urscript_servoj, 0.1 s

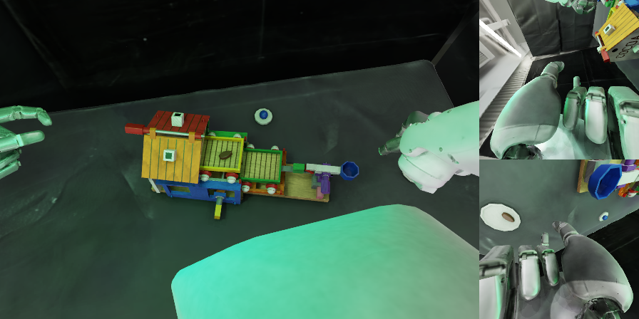R joints 131 -24 -88 105 4 -37 -24, 447 -321 96, 6 18 -98, -43 89 14, 22, tips -45 -79 197, -43 -107 196, -25 -78 97, -5 -81 92, 14 -86 82. L joints 34 -71 59 81 -26 39 -7, 479 313 312, -2 -99 -13, 83 6 -56, 39, tips -49 71 197, -48 118 197, -27 76 99, -5 78 94, 13 84 84. Camera 159 60 799, 41 -7 -91, -17 -98 0
servoj([2.2820, -0.4206, -1.5361, 1.8343, 0.0774, -0.6477, -0.4131]) # right
rq_move(196) # right
set_thumb([-0.045, -0.079, 0.197]) # right
set_index([-0.043, -0.107, 0.196]) # right
set_middle([-0.025, -0.078, 0.097]) # right
set_ring([-0.005, -0.081, 0.092]) # right
set_little([0.014, -0.086, 0.082]) # right
servoj([0.5913, -1.2422, 1.0285, 1.4063, -0.4495, 0.6731, -0.1207]) # left
rq_move(150) # left
set_thumb([-0.049, 0.071, 0.197]) # left
set_index([-0.048, 0.118, 0.197]) # left
set_middle([-0.027, 0.076, 0.099]) # left
set_ring([-0.005, 0.078, 0.094]) # left
set_little([0.013, 0.084, 0.084]) # left

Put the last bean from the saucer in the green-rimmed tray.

servoj([2.1363, -0.4512, -1.6107, 1.7561, 0.2018, -0.7677, -0.3747]) # right
rq_move(189) # right
set_index([-0.042, -0.107, 0.196]) # right
rq_move(147) # left
set_thumb([-0.049, 0.072, 0.197]) # left
